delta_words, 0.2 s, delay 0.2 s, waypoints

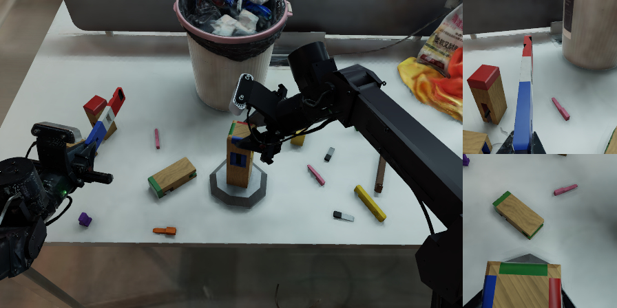R 35 530 426, -68 71 18, 26 0 97, 48. L -268 560 418, 22 25 94, 97 -4 -22, 10. Camera 716, 2 81 58, 100 -2 0

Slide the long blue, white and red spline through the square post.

R right 0 tipaway 0 close 14 L right 37 up 7 near 19 tipnear 1 cw 1 tipright 1 close 10
